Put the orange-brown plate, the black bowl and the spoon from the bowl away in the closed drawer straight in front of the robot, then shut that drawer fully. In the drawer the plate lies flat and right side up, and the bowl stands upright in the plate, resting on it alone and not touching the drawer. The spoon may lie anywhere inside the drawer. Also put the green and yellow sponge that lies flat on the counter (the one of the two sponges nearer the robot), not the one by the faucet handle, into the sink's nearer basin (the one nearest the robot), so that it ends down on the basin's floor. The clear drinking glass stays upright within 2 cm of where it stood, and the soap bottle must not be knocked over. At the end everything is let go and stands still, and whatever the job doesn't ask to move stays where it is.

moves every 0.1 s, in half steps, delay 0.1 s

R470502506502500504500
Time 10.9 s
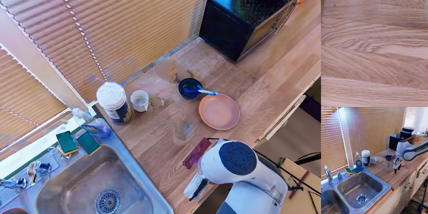C564 R534675267498600500565501576079e622562203

R441504511506500506500
R413504515508502508500
R423504515506502506500
R417504519506502506500
R411504525508502506500
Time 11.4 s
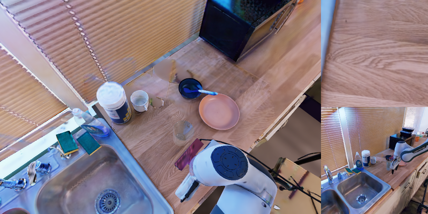C564 R525676267494600503565502576079e619562206

R399502528510502507500
R419500523506502506500
R415502521506502506500
R409500525508504506500
R397500526510504507500
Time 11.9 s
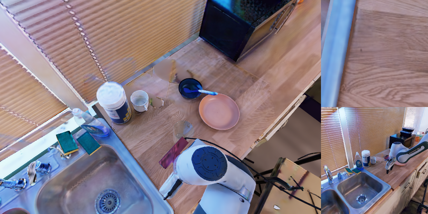C564 R511677270489599507565502576079e611563212

R417500519508504506500
R415502521508502508500
R409502523508502508500
R397500526511502509500
R417500521506502506500
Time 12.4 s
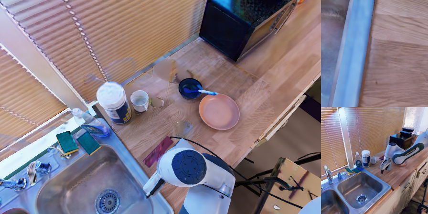C564 R497678273485598512565501576079e603565219

R413502521506504508500
R407500523508504508500
R395500526511504509500
R415500519508502508500
R411502521508502508500
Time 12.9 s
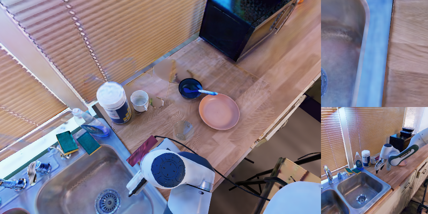C564 R483678275480597516566501575079e595569225

R407500525509502510500
R396498530511504511500
R415498527508504508500
R411502527508504508500
R408502529511504509500
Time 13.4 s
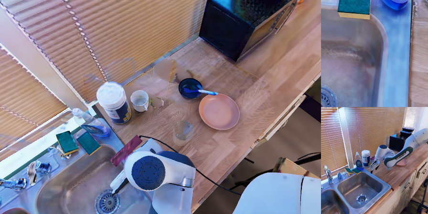C564 R469679277476595520566501575079e587574230

R396500532513504509500
R415498527510504507500
R411500527509502510500
R406500530511504509500
R400498532513504511500
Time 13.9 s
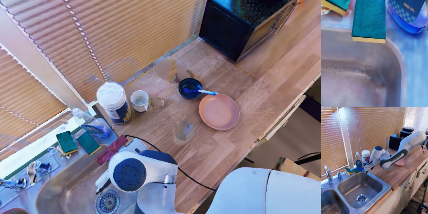C564 R455680280471593524566501575079e578581233

R413498527511504509500
R419498523508504508500
R429498524508504508500
R435494526508504506500
R443494523508504506500
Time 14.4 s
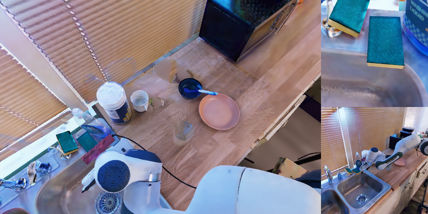C564 R442681282467590527566501575079e571588235

R451494521508504504500
R459494518508504504500
R465492518508504504500
R467492518508504502500
R469490518508504502500
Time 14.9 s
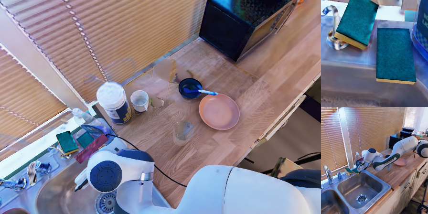C564 R436682284465589529566502575079e567593236

R469492516506504502500
R475492515506504502500
R481492515506504502500
R485492513506504500500
R489492513506504500500
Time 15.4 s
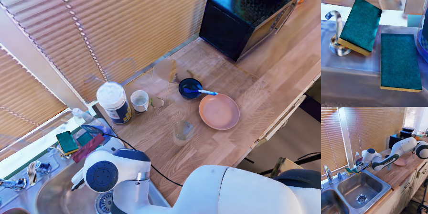C564 R433682284464588530566502575079e565595236

R489490513506504500500
R491490513506504500500
R490492509
R492496506
R496500502
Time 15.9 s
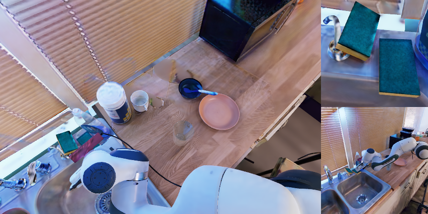C564 R432681286465588532567500574079e564595236

hold
hold
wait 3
R487518515
R474536528500502500500
R472538530
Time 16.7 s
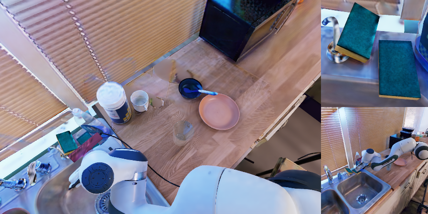C564 R431682287465588533568499574079e563597236

R466544532
R466542528
R467536524
R473526520
R477522515
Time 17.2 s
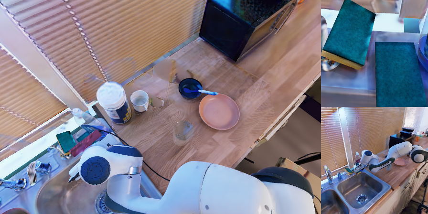C564 R427689292465588534569500572079e559606238

R481518513
R485516511
R487514511
R487514511
R487514511
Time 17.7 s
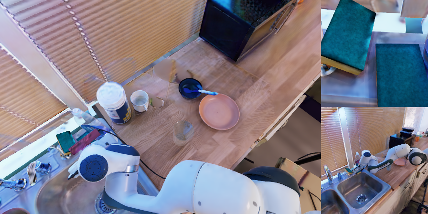C564 R424693294465587534570500572079e556611239

R488512509
R490508507
R494504502
R496502502
hold
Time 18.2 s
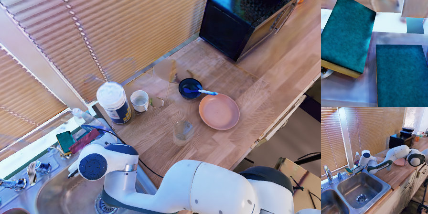C564 R423695295465587534570500572079e555614240

hold
hold
hold
hold
hold
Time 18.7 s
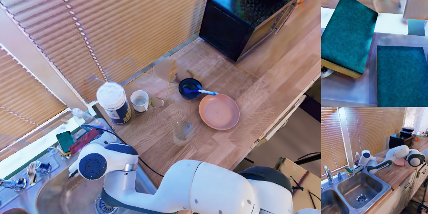C564 R423695295465587534568498573079e555614240

hold
hold
hold
hold
R500498500498500500463
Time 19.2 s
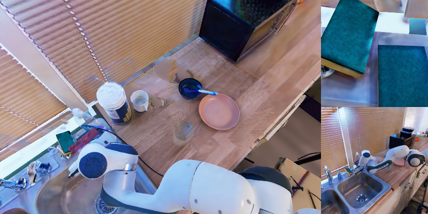C564 R423695295465588533568499573079e555615240

R500498500498500500463
R500500500500500500478
R500500500500500500493
R500500500500500500493
R500500500500500500493
R519486481
R536470462
R543466455
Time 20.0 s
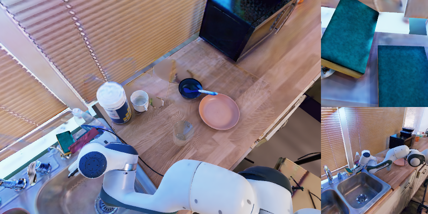C564 R423695295465588533568500573049e555614240

R563464438500498500490
R580466427
R594470420500498500490
R585484409502490500490
R570496402502482500490
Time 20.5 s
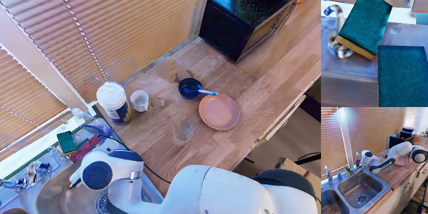C564 R428690285463588530565501576049e560603237

R557506409504480500490
R527520412504472500490
R501528416504466500490
R490528428504466500490
R474532433502464500490
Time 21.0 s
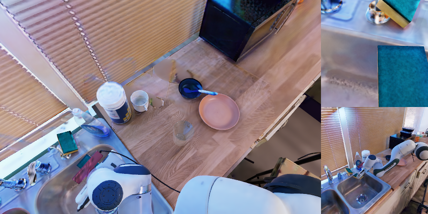C564 R431693269460588524553501585049e563596234

R464538434502460502490
R461536442502464504490
R451540445500464504490
R447544443500462504490
R445542445500464506490
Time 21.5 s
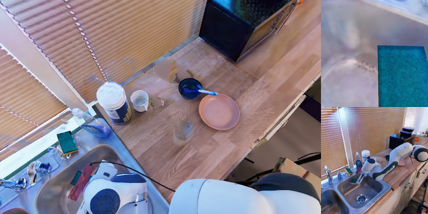C564 R425700257456589515532499595049e559602235

R447552449500466506490
R447560453498468506490
R447568455498470506490
R458550466498478506490
R463556476498482506490
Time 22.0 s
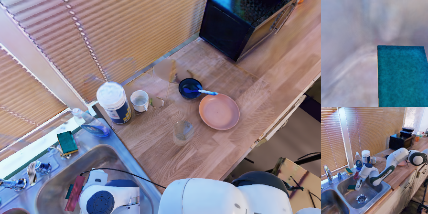C564 R418711248454589506512499599049e554614237

R467564480500484506490
R467574480500484506490
R471558480500488506490
R471560480500488506490
R473556482500490506490
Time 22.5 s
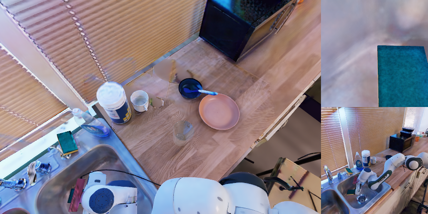C564 R415725246454589502503500600049e550627237

R473552482500490506490
R475546483500492506490
R477530483500494506490
R481522485500496506490
R483516487500498506490
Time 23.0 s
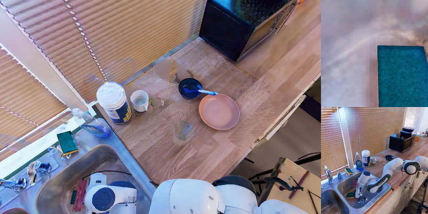C564 R413736245454589500499500600049e548637237

R485514487500498506490
R487512487500498506490
R487512487500498506490
R487512487500496506490
R487512487500496506490
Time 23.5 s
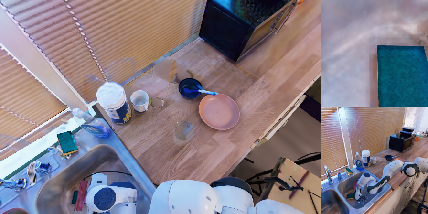C564 R412740245454589500499500600049e548641236

R487510487500498506490
R489506487
R489502485
R491500484
R493500484
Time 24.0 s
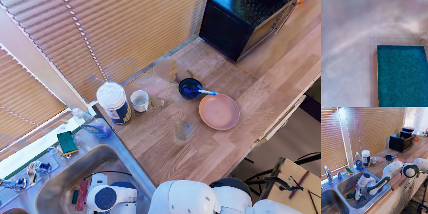C564 R412741245453588500499500600049e548643236

R493500484
R493500484
R493500486
R493500486
R493500486
R493500486
R493500486
R493500486
R493500486
R493500486500498502520
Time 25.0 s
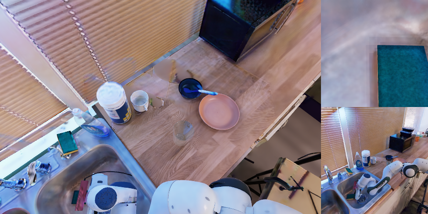C564 R412742245453588500499500600049e548644235

R493498486500498502520
R493498488500498502511
R496496498
R500494508
R503494510
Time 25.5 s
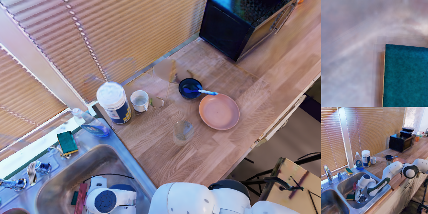C564 R410742242452588499498500600068e547644235

R531456508502492498500
R556416505504486496500
R588398499515476487500
R618394491525470477500
R637402484532468468500
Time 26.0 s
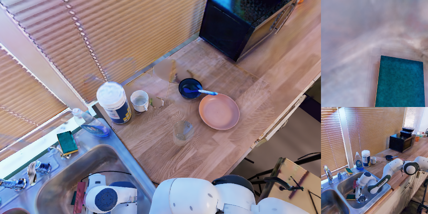C564 R412733244450587499491495599068e549636237

R651416485536468464500
R656426493540468464500
R656430501540468464500
R653432505542470464500
R651430507542470465500
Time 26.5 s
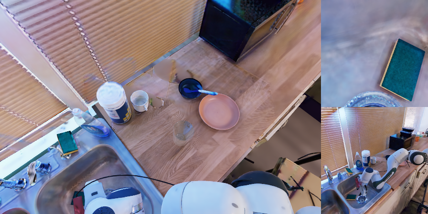C564 R428717240463593509467478592068e556610236

R647428505542472467500
R647426505542472467500
R651424507542472467500
R653420509542470467500
R651426511536474472500
